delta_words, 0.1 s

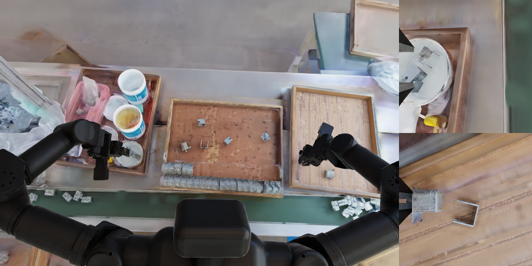R 452 1165 314, -1 100 0, 87 1 -49, 6. L -320 1108 334, 20 98 9, -98 20 3, 38. Camera 1227, 0 93 36, 100 0 0

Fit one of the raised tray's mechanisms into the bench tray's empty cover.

R right 3 down 23 near 2 cw 1 close 6 L right 0 tipaway 0 open 1
